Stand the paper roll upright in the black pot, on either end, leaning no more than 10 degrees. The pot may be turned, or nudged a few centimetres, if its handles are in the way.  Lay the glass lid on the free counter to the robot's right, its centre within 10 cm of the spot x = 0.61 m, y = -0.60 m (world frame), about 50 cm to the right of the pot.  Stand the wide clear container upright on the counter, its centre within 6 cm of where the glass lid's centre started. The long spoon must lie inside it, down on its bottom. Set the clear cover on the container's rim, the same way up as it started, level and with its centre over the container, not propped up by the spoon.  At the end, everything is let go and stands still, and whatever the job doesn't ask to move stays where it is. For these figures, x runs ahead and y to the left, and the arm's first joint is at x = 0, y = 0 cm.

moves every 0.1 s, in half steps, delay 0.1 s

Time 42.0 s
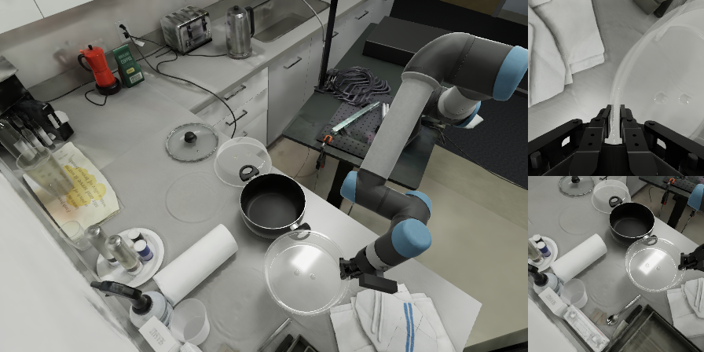C553 R562728329471595508407470522009

R576642458499552503491
R545638473499532503491
R525626482498518501491
R513600489498508501491
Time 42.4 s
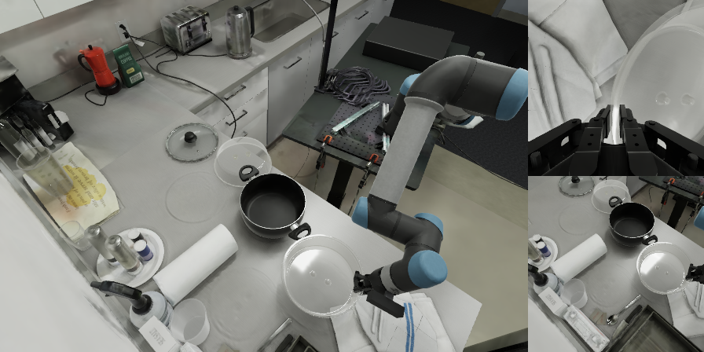C553 R570744325472595514414469541010

R507582491
R504556494
R502536493
R500520494
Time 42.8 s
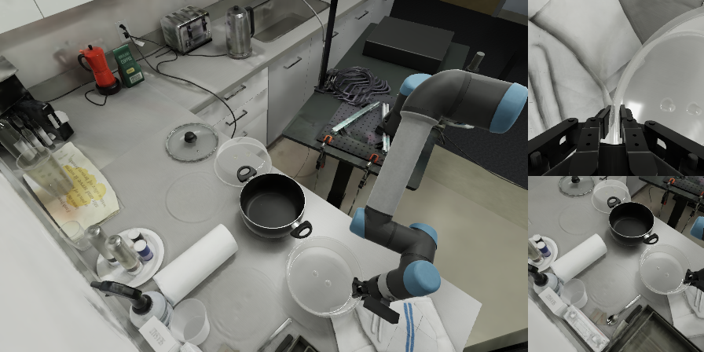C553 R571753325472595514415469542009

R500510494
R500504494
R500502494
R500502494
